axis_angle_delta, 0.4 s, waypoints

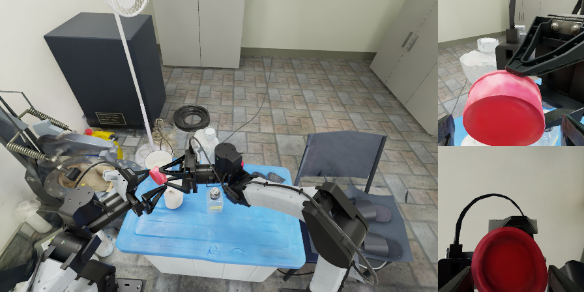R 245 144 272, -10 100 -1, -2 -1 -100, 53. L 229 175 265, 75 -66 -5, -66 -76 2, 76. Camera -126 -17 791, 69 2 -72, 5 -100 2

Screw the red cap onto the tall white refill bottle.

right position: 0.0 0.0 0.0; gripper: 1.3
left position: 0.0 0.0 0.9; rotation: -0.35 -0.94 0.02 2.0; gripper: 7.6
